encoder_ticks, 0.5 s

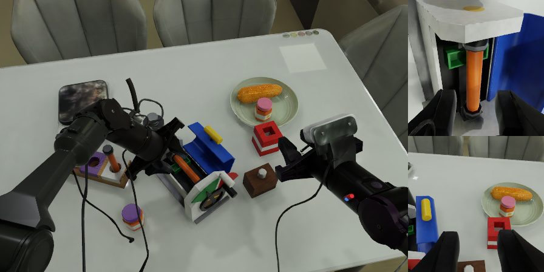R joints 9 62 -37 7 5 -6, 329 -215 239, 88 21 -44, 23 -97 -1, 30. L joints -24 121 -99 -36 61 -33, 402 10 109, 2 -54 -84, 43 -75 50, 30. Camera 13 7 743, 57 -9 -82, -16 -99 0
2152,2749,1623,2130,2107,1985,30,1771,3425,923,1637,2745,1668,30

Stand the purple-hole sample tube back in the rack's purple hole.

2152,2749,1623,2130,2107,1985,31,1755,3446,925,1631,2725,1674,30
